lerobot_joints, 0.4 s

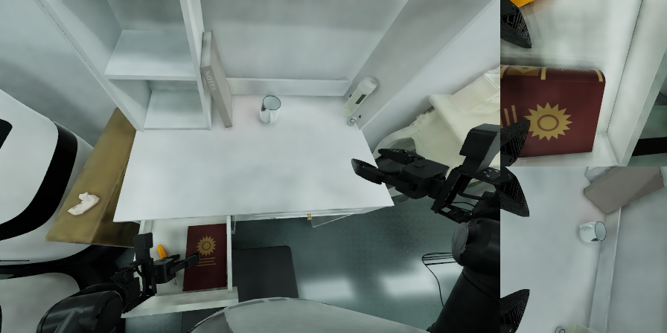R joints 19 -7 -27 -153 18 70 60, 376 -326 225, 78 24 -58, 29 -96 -1, 92. L joints 32 23 -1 -97 40 42 -13, 168 207 -162, 32 -46 -83, 0 -88 48, 92. Camera 154 42 621, 44 -11 -89, -8 -99 8
{"right_j1.pos": 18.9, "right_j2.pos": -6.5, "right_j3.pos": -27.0, "right_j4.pos": -153.4, "right_j5.pos": 17.9, "right_j6.pos": 69.9, "right_j7.pos": 60.4, "right_grip.pos": 100, "left_j1.pos": 32.5, "left_j2.pos": 23.1, "left_j3.pos": -1.1, "left_j4.pos": -97.2, "left_j5.pos": 39.7, "left_j6.pos": 41.6, "left_j7.pos": -13.2, "left_grip.pos": 100}

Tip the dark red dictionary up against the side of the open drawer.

{"right_j1.pos": 18.9, "right_j2.pos": -6.5, "right_j3.pos": -27.0, "right_j4.pos": -153.4, "right_j5.pos": 17.9, "right_j6.pos": 69.9, "right_j7.pos": 60.4, "right_grip.pos": 100, "left_j1.pos": 31.0, "left_j2.pos": 20.7, "left_j3.pos": -3.6, "left_j4.pos": -95.9, "left_j5.pos": 38.4, "left_j6.pos": 40.8, "left_j7.pos": -11.3, "left_grip.pos": 100}
